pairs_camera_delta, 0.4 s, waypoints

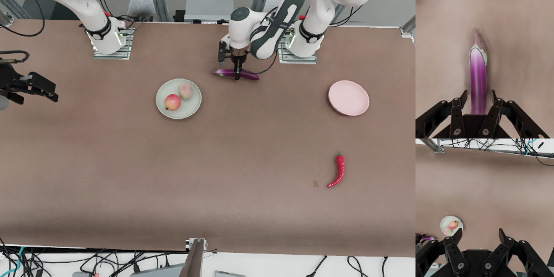R -449 -102 551, 2 27 96, -100 6 0, 89. L 156 -342 1081, 8 33 94, 8 -94 32, 62. Camera 932, 0 -32 -95

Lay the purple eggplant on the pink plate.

R: position x=+0 y=+0 z=+0 | L: position x=+0 y=+1 z=+0 rotation rx=-0.1 ry=+0.0 rz=+0.1 grip=-40
